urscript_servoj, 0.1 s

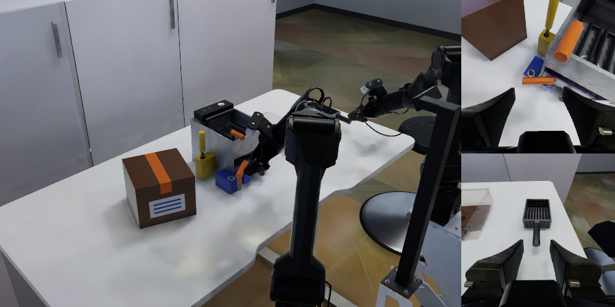R joints -40 95 -39 -73 -32 49, 367 -449 75, 82 -5 -57, -5 -100 0, 44. L joints -51 110 -88 37 64 -96, 363 34 100, 54 24 -81, 48 -88 6, 81. Camera -366 801 762, 63 -58 -52, -68 -73 0
servoj([-0.7012, 1.6522, -0.6875, -1.2766, -0.5638, 0.8544]) # right
rq_move(141) # right
servoj([-0.8895, 1.9179, -1.5375, 0.6490, 1.1166, -1.6840]) # left
rq_move(47) # left

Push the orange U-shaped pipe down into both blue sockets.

rq_move(140) # right
servoj([-0.8627, 1.9548, -1.5276, 0.6632, 1.0724, -1.7081]) # left
rq_move(45) # left
